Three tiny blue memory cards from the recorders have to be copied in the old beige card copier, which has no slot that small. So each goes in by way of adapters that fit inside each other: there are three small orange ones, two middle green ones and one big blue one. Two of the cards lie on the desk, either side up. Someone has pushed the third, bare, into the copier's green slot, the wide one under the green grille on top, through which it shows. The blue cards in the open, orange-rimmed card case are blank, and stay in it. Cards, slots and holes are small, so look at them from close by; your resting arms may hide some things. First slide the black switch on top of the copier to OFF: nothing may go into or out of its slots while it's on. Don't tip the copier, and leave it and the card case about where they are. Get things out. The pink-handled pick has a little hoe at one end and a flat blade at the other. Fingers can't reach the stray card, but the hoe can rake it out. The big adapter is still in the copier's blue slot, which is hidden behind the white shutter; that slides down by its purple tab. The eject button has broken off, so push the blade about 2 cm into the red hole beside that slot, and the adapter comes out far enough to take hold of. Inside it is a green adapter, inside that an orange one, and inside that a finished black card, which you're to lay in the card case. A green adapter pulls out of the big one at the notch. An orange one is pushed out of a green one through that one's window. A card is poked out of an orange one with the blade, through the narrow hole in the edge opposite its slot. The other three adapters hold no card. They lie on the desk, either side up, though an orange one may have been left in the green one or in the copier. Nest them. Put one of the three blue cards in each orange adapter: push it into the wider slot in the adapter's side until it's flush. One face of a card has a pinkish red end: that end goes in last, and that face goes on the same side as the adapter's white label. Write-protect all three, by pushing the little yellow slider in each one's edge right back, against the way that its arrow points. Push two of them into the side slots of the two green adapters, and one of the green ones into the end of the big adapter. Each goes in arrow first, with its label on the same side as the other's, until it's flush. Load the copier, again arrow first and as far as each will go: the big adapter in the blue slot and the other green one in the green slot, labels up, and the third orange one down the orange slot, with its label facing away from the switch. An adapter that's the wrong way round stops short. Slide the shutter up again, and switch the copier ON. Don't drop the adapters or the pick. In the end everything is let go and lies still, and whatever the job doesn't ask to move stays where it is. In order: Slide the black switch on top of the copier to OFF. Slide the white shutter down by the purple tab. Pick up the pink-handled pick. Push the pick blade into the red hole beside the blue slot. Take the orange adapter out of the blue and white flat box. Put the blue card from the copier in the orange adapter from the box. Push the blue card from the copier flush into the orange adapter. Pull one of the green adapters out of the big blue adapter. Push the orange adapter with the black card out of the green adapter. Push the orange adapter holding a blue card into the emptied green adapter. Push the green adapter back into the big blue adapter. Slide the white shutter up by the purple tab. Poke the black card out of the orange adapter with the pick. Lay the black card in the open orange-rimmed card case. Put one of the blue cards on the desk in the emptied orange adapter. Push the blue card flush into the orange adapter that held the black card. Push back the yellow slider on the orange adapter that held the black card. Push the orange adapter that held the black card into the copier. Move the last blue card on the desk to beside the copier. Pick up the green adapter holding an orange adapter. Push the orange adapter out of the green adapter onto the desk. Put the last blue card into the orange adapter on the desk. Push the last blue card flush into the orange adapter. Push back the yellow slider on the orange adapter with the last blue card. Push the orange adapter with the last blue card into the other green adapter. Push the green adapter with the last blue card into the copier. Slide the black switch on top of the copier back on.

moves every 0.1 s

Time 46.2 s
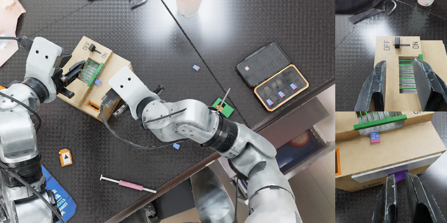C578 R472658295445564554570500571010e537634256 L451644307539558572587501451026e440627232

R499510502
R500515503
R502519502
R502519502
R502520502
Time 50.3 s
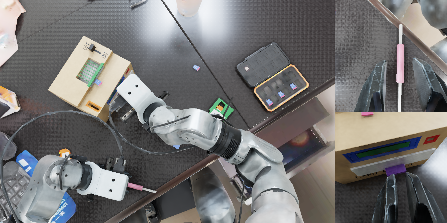C578 R475665294445563554570500572010e541636253 L476670241562577485476500403026e428629205

L500515494
L502508496
L501503498
L500502499
L500502499
L500502499
L500502499
L500502499
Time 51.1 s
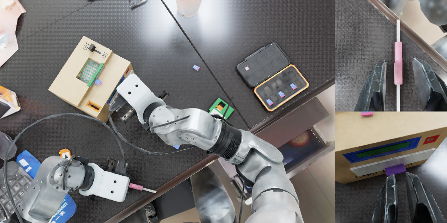C578 R475665294445563554570500572010e541636253 L476673240562577484475500403026e428629205

L501502499
L501501498
L500501499
L500501499
hold
hold
L500501499
L500501498
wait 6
L498504501
L496507502500501500500
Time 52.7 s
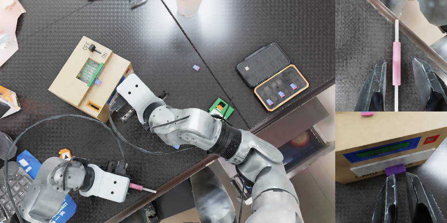C578 R475665294445563554570500572010e541636253 L476674240562576484476499403026e428629205

L496510502
L498511501
L498511500
L499511500e499498504
L499508499e498497504
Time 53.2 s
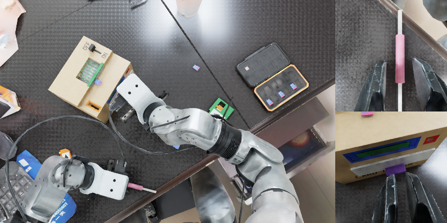C578 R475665294445563554570500572010e541636253 L475677241562577484475500403026e429630206

L500505498
L501501498
hold
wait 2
L499502499
L499503500
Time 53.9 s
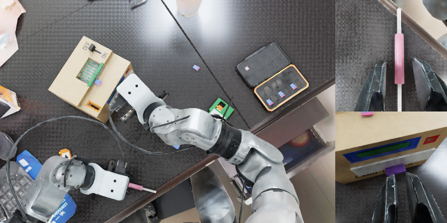C578 R475665294445563554570500572010e541636253 L475678241562576483475500403026e428629206

L499503500
L499503500
L499503500
L499502500
L499502500
L499503500
L499503500
L499503500
L499502499
L499503500
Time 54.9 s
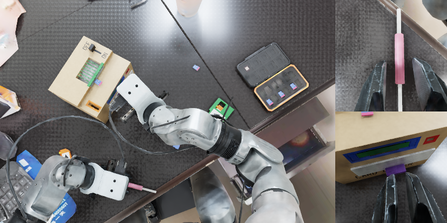C578 R475665294445563554570500572010e541636253 L475678241563576483474500403026e429629207

L499503500499499501473
L499503499499499501473
L499503498499500501487
L499503498499500501491
L499503498499500501491
L499502498499500501491
L499499498
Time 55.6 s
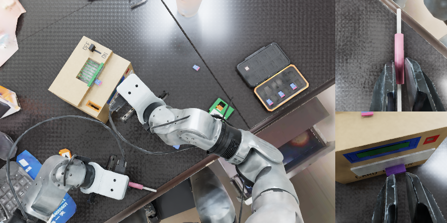C578 R475665294445563554570500572010e541636253 L475678241563576484475500403009e429629207

L499496498
L499496498
L500496500
L502497501
L501497501
L501497502
L501497502
L502497502
L502497502
L502497502
L502497502
L502497502
L501497502
L501497502
L501498502
L501498502
L501498502
L501498502
L501498502
L501498502
L501498502
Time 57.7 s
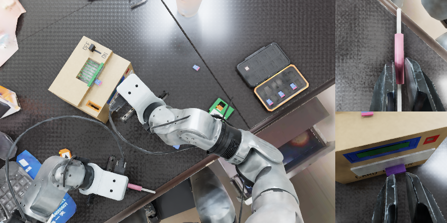C578 R475665294445563554570500572010e541636253 L474677240562577483475498403009e428629206

L501498501
hold
hold
hold
hold
Le494488507
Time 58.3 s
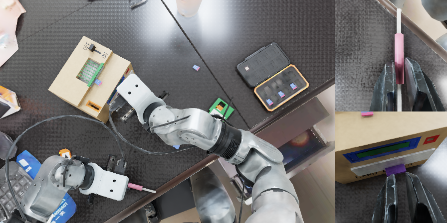C578 R475665294445563554570500572010e541636253 L475677241562577484475500403009e428627207

Le490476514
L501502496e489468520
L503505491496500499491e492469521
L502507489495499499491e496469523
L500508489495498499491e500471524
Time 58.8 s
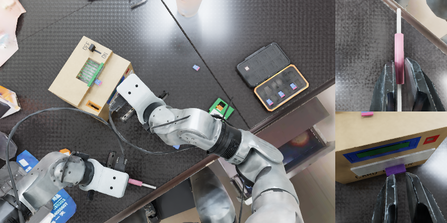C578 R475665294445563554570500572010e541636253 L475675243561578485474503404009e424616215

L498508488495498500491e503473524
L497508489495498500491
L497508490495499500491
L497506494497499500491
L497503498
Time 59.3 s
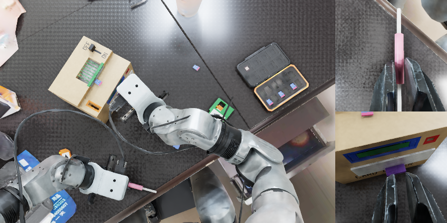C578 R475665294445563554570500572010e541636253 L475676241563576483474500403009e425609222

L497503499
L497503499
L497503499
L497503499
L497503499
L497503499
L497503500
L498502500
hold
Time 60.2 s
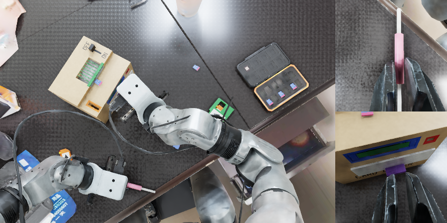C578 R475665294445563554570500572010e541636254 L474677241562576483475499403009e425609221

hold
hold
R505500506 L500492500
R509500512 L500484500
R519501526500501499500 L507481511500488500491
R526501536 L514484522499477500491
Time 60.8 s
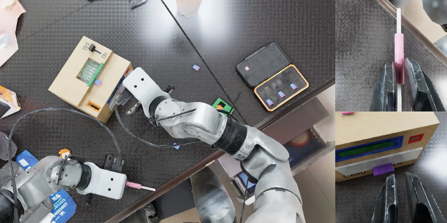C578 R479666299445564554570499572010e543634255 L475673243563577488482499402009e424606221

R536502549500502500500 L521491536500464500491
R541503555 L523495545500457500491
R539503554500503500500 L524498547500454500491
R536502549 L524499547499453500491
R527502536 L523499547499452501491
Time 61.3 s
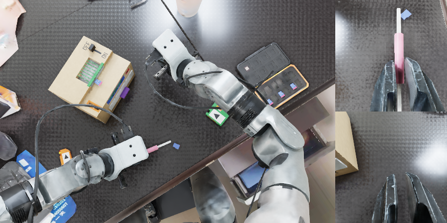C578 R493667319446565554571501570010e547627261 L486672261558577528545499411009e428610227

R523502527 L522498548499452501491
R513501515 L519498549500451501491
R508499509 L518497551501451500491
R504498505 L516496551501451500491
R503497504 L515495552501451500491
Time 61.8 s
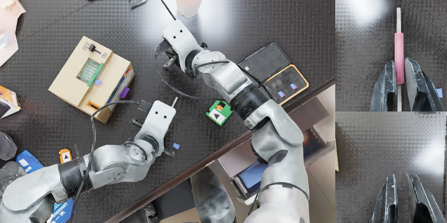C578 R497668324447565554571501570010e546625263 L496673279529578556589499454009e442621237

R503497504 L510497545501457500491
R503497504 L507499538501463500491e549520506
R503497504 L500504526502476500491e533518498
R502497504 L497507518503487501491
R502497504 L492503512504496502491
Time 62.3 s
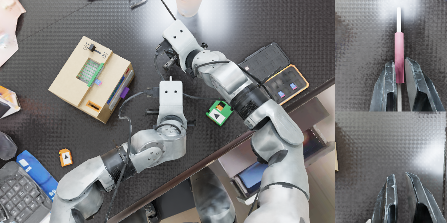C578 R497668324447565554571501570010e546625263 L499677291500579562600500501009e460629240

R502497504 L500498507503500501491
R502497504 L502495504
R502497504 L503495504
R502498503 L503495504
R502499502 L503495503
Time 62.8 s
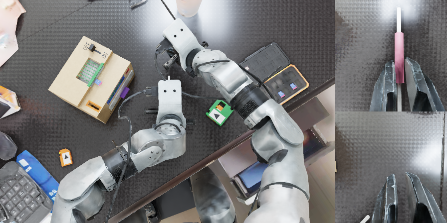C578 R498668324447565554572500570010e546625263 L498677292499579562600501502009e461629240

L504495503
L504494503
L504494503
L504495503
L504495503
L504495503
L503494503
L503494503
L503495503
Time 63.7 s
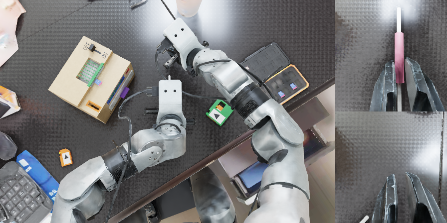C578 R498668325447565555572500570010e546625263 L499677292499578562600501501009e461629240

L503496503
L503496503
L503496503
L503496502
L502496503
L502495503
L502496503
L502496502
L502496503
L502496503
L502498503
L502500503
L502502502
L502503502
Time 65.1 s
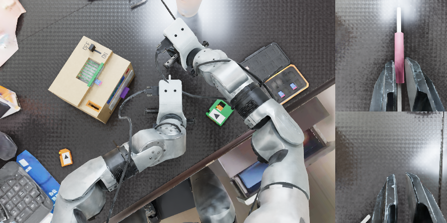C578 R498668325447565555572500570010e546625263 L499678293499578563600500501009e461630239

L502502501
L502501501e502505497
L501500500501501500514e502505497
L501500500500501500510
L501500499500501501507
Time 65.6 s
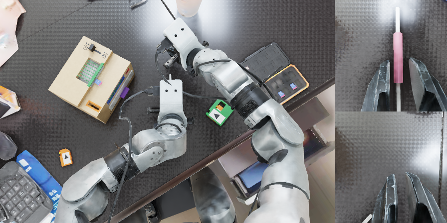C578 R498668325447565555572500570010e546625263 L500678293500577564600499501018e462631239

hold
hold
hold
L500493499
L500486500
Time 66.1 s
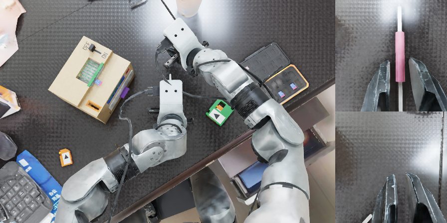C578 R498668325447565555572500570010e546625263 L499678293499577563600501501018e462631239

R500494500 L495477496501500499523
R500487500 L490470492501499498523
R499485490500507501516 L472477481502497498514
R499486481500515502516 L460487471503496498500e459514471
R498495466502525504509 L450493465504494498500e454515459
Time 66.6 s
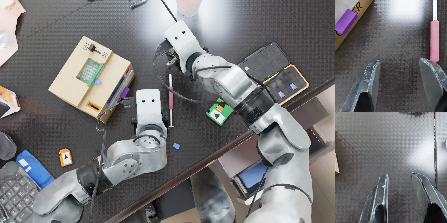C578 R499665322452565559577498564024e549625261 L487673286494578562600502507041e450632234

R500502458503533504500 L450489468507494499500
R499505454504537504500 L449487470508494499500
R503503457506539503500 L450490469508494499500
R505505463506534502500 L449491469508494498500
R506507468506528501500 L450491470508494498500
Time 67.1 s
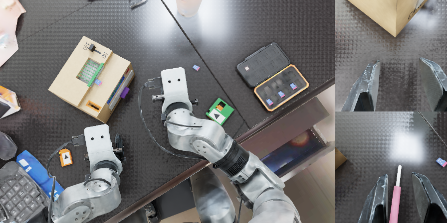C578 R500670302490561579599500512025e543643241 L459673267485575565598503520041e430630209

R503509481504516500500e483512473 L449491471508494498500
R499512490503507500500e489507482 L450490473508495498500
R500509496 L455492477507495499500
R499506496 L462493482507496499500
R496503494 L479501493506498499500
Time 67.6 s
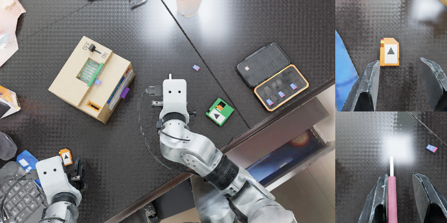C578 R502672300500557582600499500025e539645235 L438673253479571567596501528041e423616191

R496503494 L488508499505499500500
R496503494 L497507503503500500500
R496503494 L498504499
R496503494 L499501498
R496503494 L499500498
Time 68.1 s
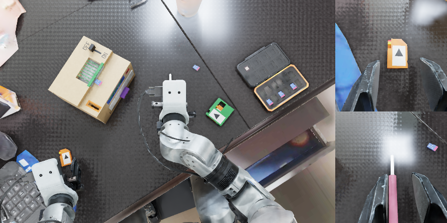C578 R502673300500557582600499500025e539645235 L437674254479569569596500529041e423617190

R496502495
R497501497
R498500498
L499500498
hold
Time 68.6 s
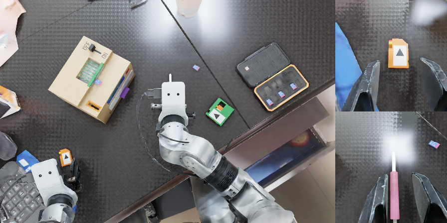C578 R501673299500558582600499501025e539645235 L436674254479569569596500529041e423617190

hold
hold
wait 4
R498504499
R496508498
R497511499
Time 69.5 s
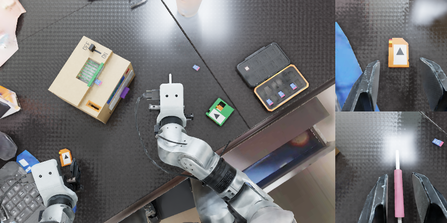C578 R500674298499557582600500501025e538646234 L436674254479569569596500529041e423616189

R499513500
R500512500
R501511500
R501507500
R501504500
